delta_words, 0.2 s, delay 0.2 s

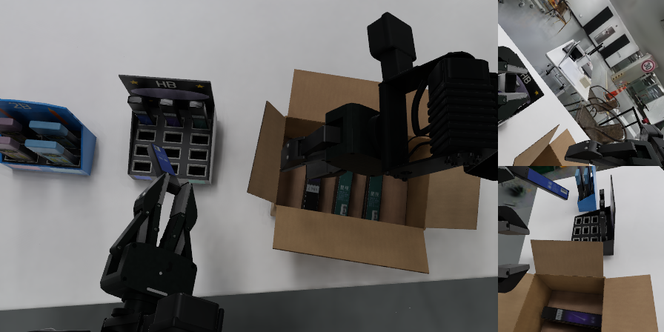R 68 584 146, -58 82 -4, 81 57 -10, 35. L -86 547 101, 15 26 95, 80 54 -28, 23. Camera 803, 0 97 24, 100 0 0

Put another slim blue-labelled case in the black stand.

R right 31 down 14 away 5 tipaway 4 cw 3 tipright 12 close 1 L left 32 up 17 away 26 tipnear 12 ccw 8 tipright 10 close 12
